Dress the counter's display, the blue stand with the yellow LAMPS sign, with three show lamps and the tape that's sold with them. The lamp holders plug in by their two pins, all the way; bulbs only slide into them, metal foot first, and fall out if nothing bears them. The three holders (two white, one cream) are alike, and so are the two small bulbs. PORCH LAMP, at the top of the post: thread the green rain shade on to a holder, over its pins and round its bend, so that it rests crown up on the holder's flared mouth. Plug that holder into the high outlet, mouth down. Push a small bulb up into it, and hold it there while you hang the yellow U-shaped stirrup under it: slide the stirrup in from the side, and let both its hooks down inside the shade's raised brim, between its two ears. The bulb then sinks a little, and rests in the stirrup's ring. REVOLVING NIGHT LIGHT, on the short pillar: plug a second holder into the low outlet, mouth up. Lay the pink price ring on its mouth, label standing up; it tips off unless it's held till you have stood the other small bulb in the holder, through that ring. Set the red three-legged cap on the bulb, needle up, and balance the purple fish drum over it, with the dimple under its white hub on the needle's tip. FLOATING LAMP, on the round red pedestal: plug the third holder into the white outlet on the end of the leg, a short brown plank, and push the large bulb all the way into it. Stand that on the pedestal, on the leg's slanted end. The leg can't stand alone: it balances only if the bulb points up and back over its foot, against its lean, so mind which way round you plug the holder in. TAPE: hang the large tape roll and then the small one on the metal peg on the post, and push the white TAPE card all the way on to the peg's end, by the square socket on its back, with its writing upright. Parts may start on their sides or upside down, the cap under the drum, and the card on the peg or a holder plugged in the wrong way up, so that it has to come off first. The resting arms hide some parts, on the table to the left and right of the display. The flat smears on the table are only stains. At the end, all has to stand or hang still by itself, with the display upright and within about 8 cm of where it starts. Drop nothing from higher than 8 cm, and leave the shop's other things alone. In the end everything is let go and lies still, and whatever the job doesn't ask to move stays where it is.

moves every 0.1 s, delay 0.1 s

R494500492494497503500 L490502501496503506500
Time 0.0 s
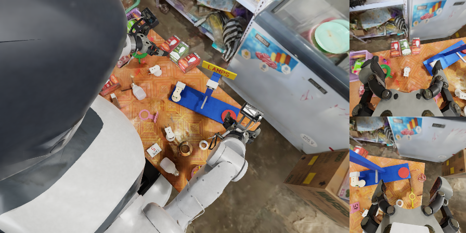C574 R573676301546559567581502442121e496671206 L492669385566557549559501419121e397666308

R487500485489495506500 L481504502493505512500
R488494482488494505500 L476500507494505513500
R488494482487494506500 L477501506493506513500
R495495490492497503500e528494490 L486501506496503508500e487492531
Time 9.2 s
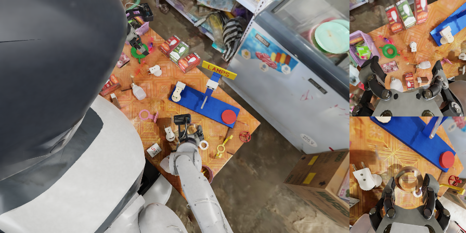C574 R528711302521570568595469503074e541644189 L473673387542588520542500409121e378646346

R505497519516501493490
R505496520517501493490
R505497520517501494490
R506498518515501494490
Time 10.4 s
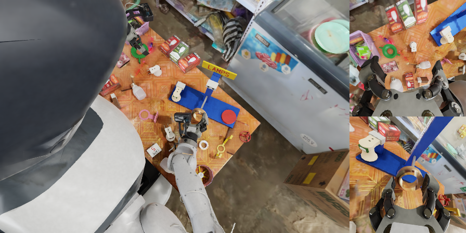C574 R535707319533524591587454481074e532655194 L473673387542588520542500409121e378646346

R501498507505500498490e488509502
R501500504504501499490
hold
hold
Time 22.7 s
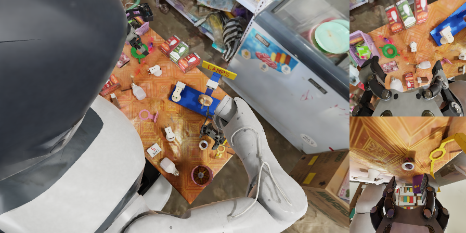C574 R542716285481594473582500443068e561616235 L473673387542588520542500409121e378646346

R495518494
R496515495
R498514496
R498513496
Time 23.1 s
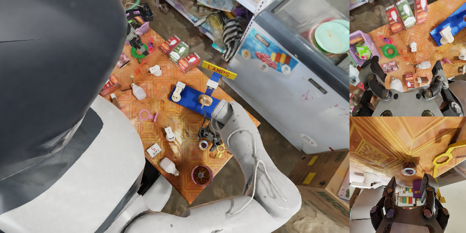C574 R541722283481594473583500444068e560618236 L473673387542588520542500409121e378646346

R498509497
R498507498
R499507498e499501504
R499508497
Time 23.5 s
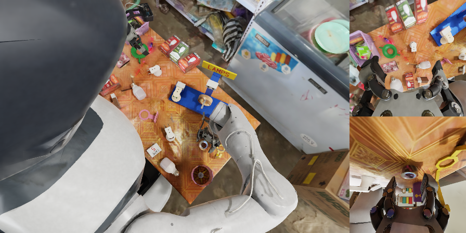C574 R540725282481594473583501444068e560620236 L473673387542588520542500409121e378646346

R500507497
R499507498
R499506498
R499503498499500500492
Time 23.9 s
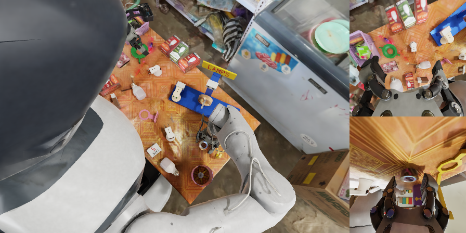C574 R540727281481594473583500444068e559621237 L473673387542588520542500409121e378646346

R500501499499500500492
R500500500500500500484
R500500500500500500484
R500500499500500500484
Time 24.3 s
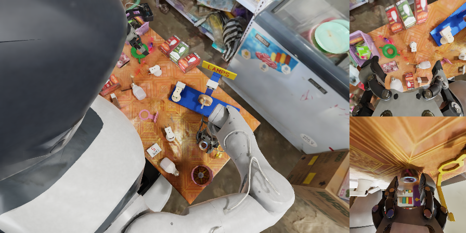C574 R540727282481594472583500444050e559621237 L473673387542588520542500409121e378646346

R500500499500500500484
R500500499500500500484
R501501500500500500492
R501501500500500500492
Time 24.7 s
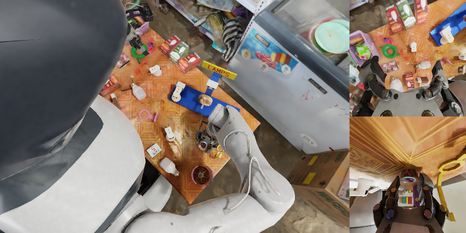C574 R539727281481594472583500444048e559621237 L473673387542588520542500409121e378646346

R501500500500501500492
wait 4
R500486500
R500472500
R500472506505500499490
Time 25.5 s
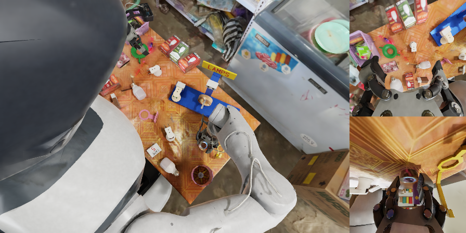C574 R539722281481594472582500443048e560619234 L473673387542588520542500409121e378646346

R500480510510501497490
R498488511514503497490
R497492514516503496490
R497495513517503496490
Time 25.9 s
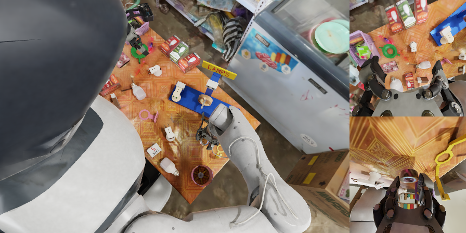C574 R540717287486599491581506441048e563616226 L473673387542588520542500409121e378646346

R495496513518503496490
R496496512517504496490
R495496512517503497490
R495497513518503496490
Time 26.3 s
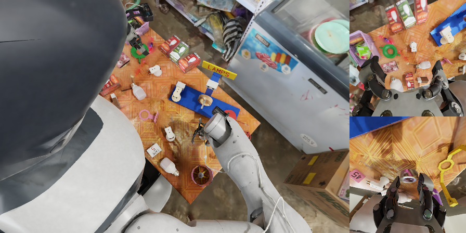C574 R539715295494598521579518441048e562619214 L473673387542588520542500409121e378646346

R495497512517504496490
R493497512517503497490
R494497513517503497490
R495498512517503496490
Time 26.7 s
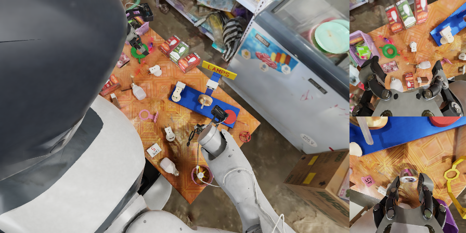C574 R538713300501590543577527442048e560622206 L473673387542588520542500409121e378646346

R494498512517503496490
R493498511517503496490
R494498512517503496490
R494498512517503497490
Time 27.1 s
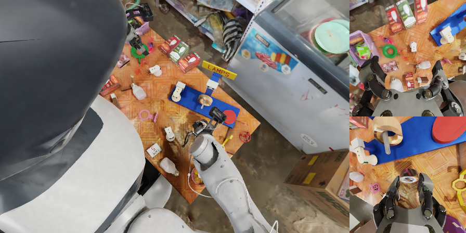C574 R537711307510575565577536447048e557627201 L473673387542588520542500409121e378646346

R494498512517503497490
R495500512516504496490
R494500513517504496490e488523499
R493500513516502497490e487522501
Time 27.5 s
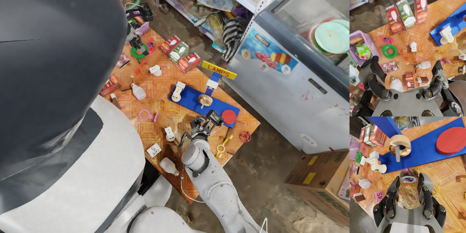C574 R536709313518554582577544454048e554633200 L473673387542588520542500409121e378646346

R494502510512502498490
R495501508510502498490
R496500506506501499490
R497501505505501499490
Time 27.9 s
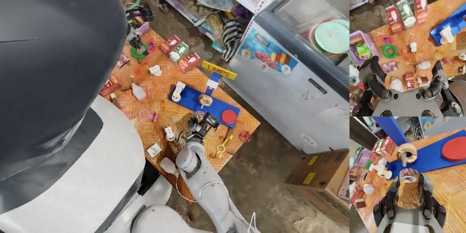C574 R535709316522542588577548458048e550639201 L473673387542588520542500409121e378646346

R498498507507501498490
R496499507507501498490
R496499507508501498490
R496500506506501499490
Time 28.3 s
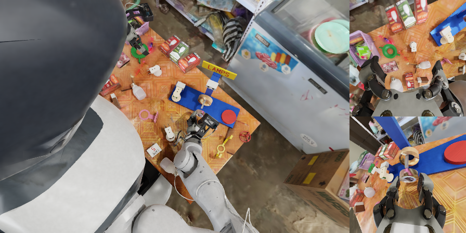C574 R535707319525531592578550462048e549642202 L473673387542588520542500409121e378646346

R497502503
R498500502
hold
hold
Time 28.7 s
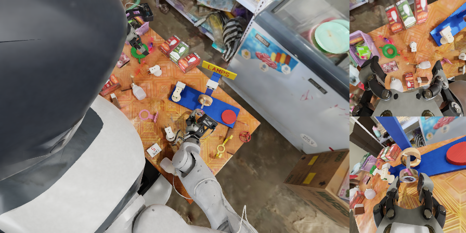C574 R534708319526529592578550462048e548644204 L473673387542588520542500409121e378646346

R503501507
R506502513499498501490
R509501518
R510498518
R506498513
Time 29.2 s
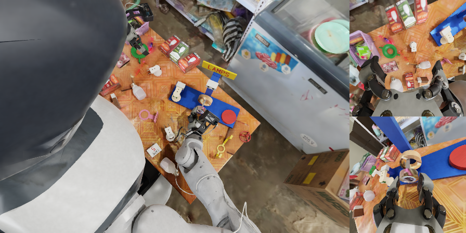C574 R537709325524531592578551463048e548644206 L473673387542588520542500409121e378646346

R504499510
R504500509
R504500509
R503500508
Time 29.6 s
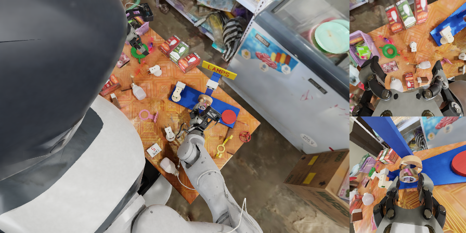C574 R538709328524530592578551463048e548645209 L473673387542588520542500409121e378646346

R502500505
R502501505
R502503506
R503503507
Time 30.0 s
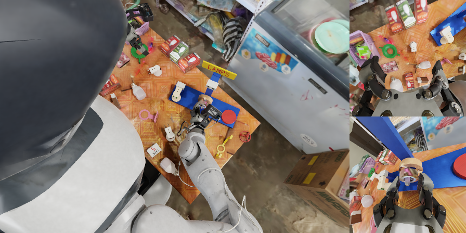C574 R539709330524530592578551463048e548645211 L473673387542588520542500409121e378646346

R502502504
R501500502500500500516
R500500500500500500516
R500500500500500500512
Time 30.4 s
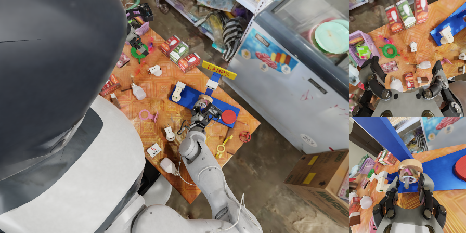C574 R540710331524530592578551463061e548646212 L473673387542588520542500409121e378646346

hold
hold
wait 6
R497496489
R494493477
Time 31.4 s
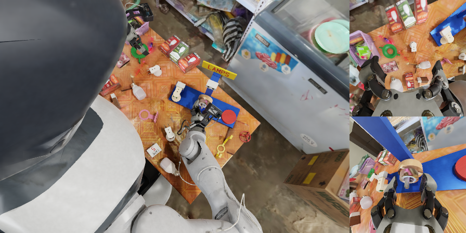C574 R539709330524530592578551463063e548645210 L473673387542588520542500409121e378646346

R493492470
R493493469
R490493474498500499492
R487494479496500499492
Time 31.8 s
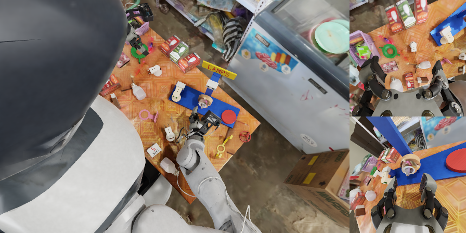C574 R537706319525531592578549462061e549642204 L473673387542588520542500409121e378646346

R479494496492498497493
R474496510487497494500
R468493521486496493500e498511524
R466492524487495493500e497513531
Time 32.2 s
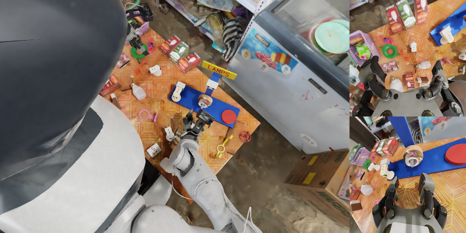C574 R528706320526545585583535456054e550642207 L473673387542588520542500409121e378646346

R466492525487496494500
R466492525486496494500
R468492524491492497500
R475492518497494500500
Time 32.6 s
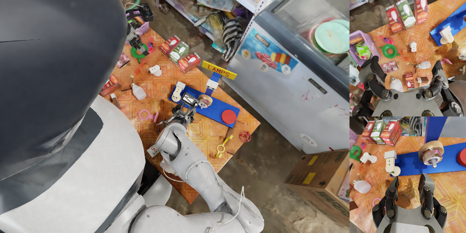C574 R515703330523559577588521458054e550642224 L473673387542588520542500409121e378646346

R495497505497501496500e518454562
R494499505493502494500e515433588
R494497508490500490500e506429593
R501495508492499489500e500441574
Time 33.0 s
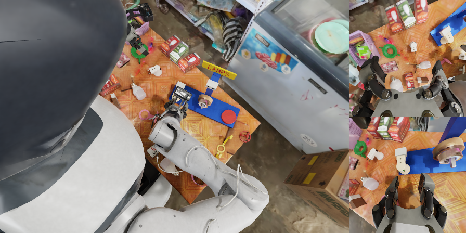C574 R510704331523564574587520455054e552634239 L473673387542588520542500409121e378646346

R500494509493498489500e492454558
R495493512495497492500
R490495510496498496500
R492498507497499497500
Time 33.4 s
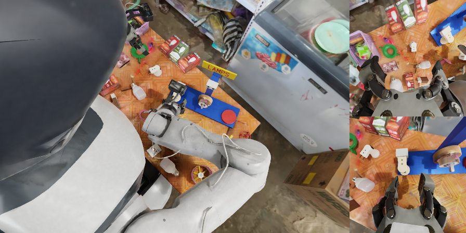C574 R508703334529568567589506455054e549620258 L473673387542588520542500409121e378646346

R493498507498498497500
R493498506497498498500
R494499505497499498500e490484518
R494498505498499498500
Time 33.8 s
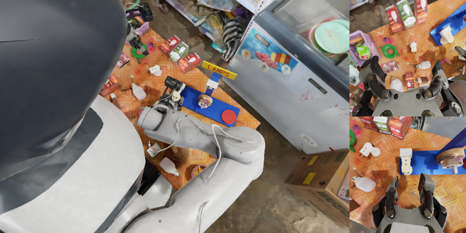C574 R506703336530570565590502456054e546616264 L473673387542588520542500409121e378646346

R495498504
R498499502e495490508
Re496491507
R501499501
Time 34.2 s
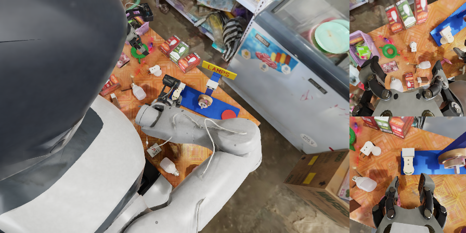C574 R505702337530570564590501457054e544613267 L473673387542588520542500409121e378646346

R500500500
hold
hold
R502509507501500499500
R504516512502500499500
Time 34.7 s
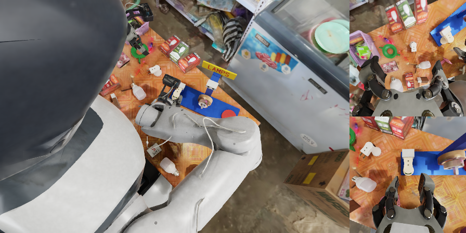C574 R506704339531569566590501457054e542612270 L473673387542588520542500409121e378646346

R503516509e487497513
R503513507500499499500e486492515
R504509510
R504508509
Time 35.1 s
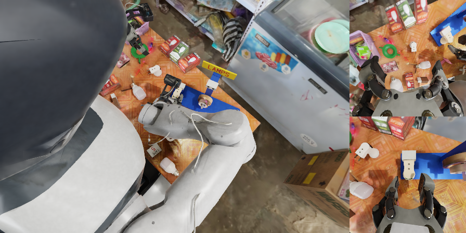C574 R507709342531568566590500457054e538611273 L473673387542588520542500409121e378646346

R502506505e489494510
R501506503e488492511
R502503506
R503504506
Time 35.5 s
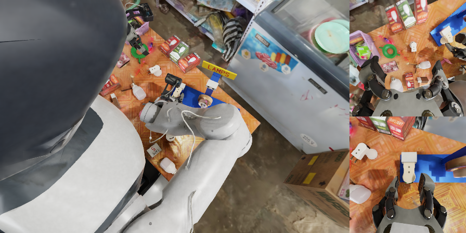C574 R508711344531568566590500457054e535610276 L473673387542588520542500409121e378646346

R502505505
R501506504
R500505502e493499505
R500503501501500500460e494497504
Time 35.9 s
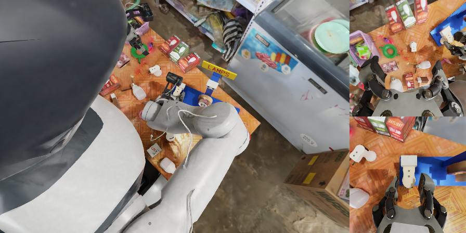C574 R509713345531568566590500457054e534610277 L473673387542588520542500409121e378646346

R500500501501500500460
R500500500500500500460
R500500500500500500467
R500500500500500500467
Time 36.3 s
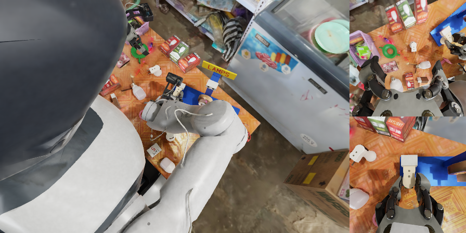C574 R509713346531568567590501457033e533609278 L473673387542588520542500409121e378646346

R500500500500500500468
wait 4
R499500497
R498500495
R497500493
R497501493
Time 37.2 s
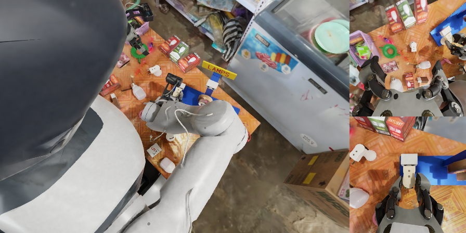C574 R508713344531567567590500457033e533610277 L473673387542588520542500409121e378646346

R496501493
R496501493
R496500493
R496500493
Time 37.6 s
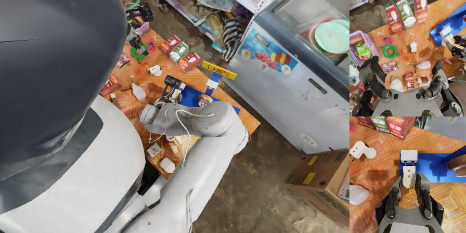C574 R507713342531567567590500457033e533610277 L473673387542588520542500409121e378646346

R497501493e498497502
R498501495e497497502
R498500498
hold
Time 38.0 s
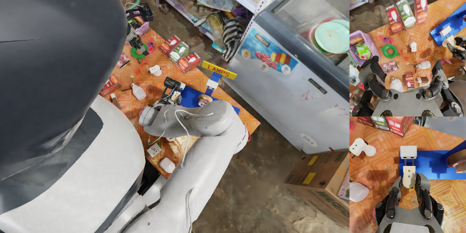C574 R507713341532567567590501457033e533609277 L473673387542588520542500409121e378646346

hold
hold
R496495494501499502490
R494489489502500505490
R495486490505500511490 L501500492503506495460e478485500
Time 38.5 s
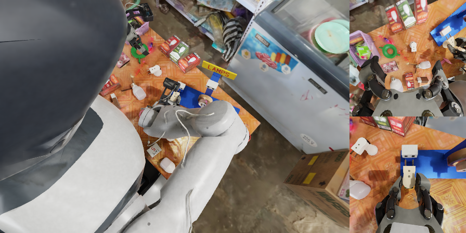C574 R504710338527567569590507458033e536608275 L473673387544587520541500409115e374644345

R497486494508500515490 L503501483505512490460e465480493
R500486494508501516490 L499503477506514491460
R501487493508501516490 L499503476505513491479
R501487494508500516490 L500502476505513490491
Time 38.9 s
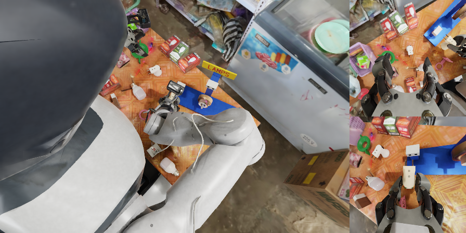C574 R502705337513563577587530460033e543606269 L475673379559579517524503403070e366640341

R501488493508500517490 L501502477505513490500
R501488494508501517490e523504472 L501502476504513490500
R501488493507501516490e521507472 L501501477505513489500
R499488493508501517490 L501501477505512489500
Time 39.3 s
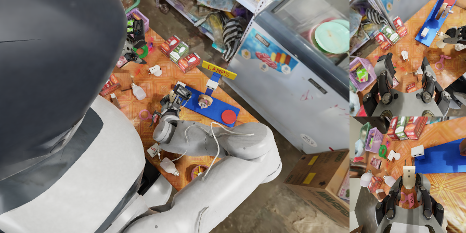C574 R501699335498554584577555466033e551606260 L476673370573567510505509401069e358640332

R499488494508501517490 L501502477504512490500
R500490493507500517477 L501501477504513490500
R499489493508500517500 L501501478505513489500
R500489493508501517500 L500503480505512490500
